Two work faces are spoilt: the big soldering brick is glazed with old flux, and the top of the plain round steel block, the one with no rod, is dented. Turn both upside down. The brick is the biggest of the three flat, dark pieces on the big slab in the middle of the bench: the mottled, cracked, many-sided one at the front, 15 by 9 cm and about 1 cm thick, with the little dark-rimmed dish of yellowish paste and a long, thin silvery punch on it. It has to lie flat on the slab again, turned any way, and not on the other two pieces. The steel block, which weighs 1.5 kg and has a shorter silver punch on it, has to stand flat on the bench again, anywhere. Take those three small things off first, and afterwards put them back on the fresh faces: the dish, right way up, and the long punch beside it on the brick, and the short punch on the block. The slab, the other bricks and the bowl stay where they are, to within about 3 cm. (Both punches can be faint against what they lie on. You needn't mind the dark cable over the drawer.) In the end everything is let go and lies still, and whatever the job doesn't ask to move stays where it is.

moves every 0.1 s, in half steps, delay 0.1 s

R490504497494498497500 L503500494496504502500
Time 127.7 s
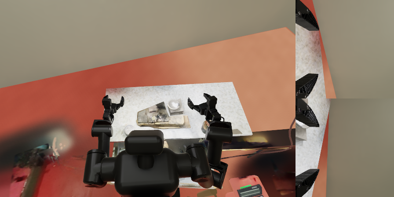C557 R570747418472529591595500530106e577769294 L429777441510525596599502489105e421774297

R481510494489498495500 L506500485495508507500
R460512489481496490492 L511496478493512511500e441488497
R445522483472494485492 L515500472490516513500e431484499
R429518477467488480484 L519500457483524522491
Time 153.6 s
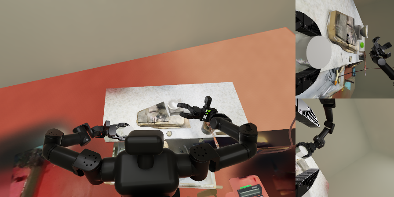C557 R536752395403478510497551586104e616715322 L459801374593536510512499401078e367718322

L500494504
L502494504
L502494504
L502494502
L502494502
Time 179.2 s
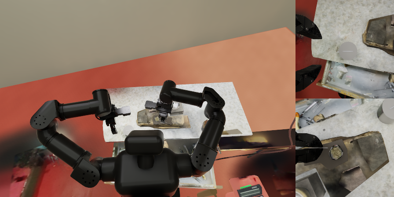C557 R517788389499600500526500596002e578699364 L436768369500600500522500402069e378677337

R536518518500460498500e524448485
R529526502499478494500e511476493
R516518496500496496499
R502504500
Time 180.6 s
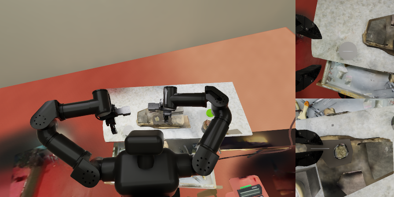C557 R522787392499600500507500600015e582688361 L436768369500600500522500402069e378677337

R501416494500500500517
R503420492502500500535
R501432492504498500527
R500446488502498500534
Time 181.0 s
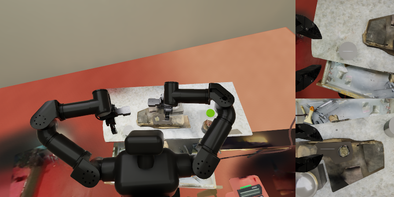C557 R523773390500600500507500600048e582679359 L436768369500600500522500402069e378677337

R501452490500500500522e500452482
R500472496500500500514e498464486
R502490504502498500505
hold
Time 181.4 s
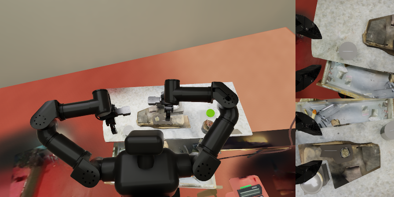C557 R523767389500600500507500600069e583673356 L436768369500600500522500402069e378677337

hold
hold
hold
hold
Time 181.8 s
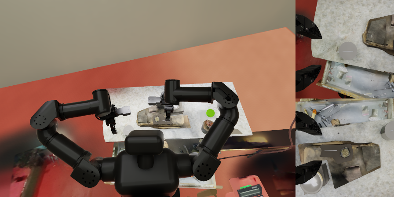C557 R523767389500600500507500600069e583673356 L436768369500600500522500402069e378677337

hold
hold
hold
hold
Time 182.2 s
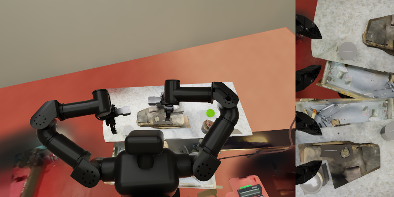C557 R523767389500600500506500600069e583673356 L436768369500600500522500402069e378677337

hold
hold
hold
hold
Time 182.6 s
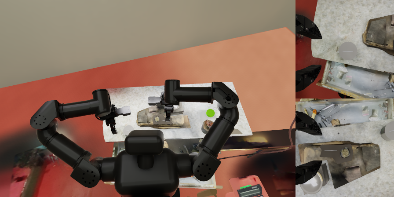C557 R523767389500600500506500600069e583673356 L436768369500600500522500402069e378677337

done
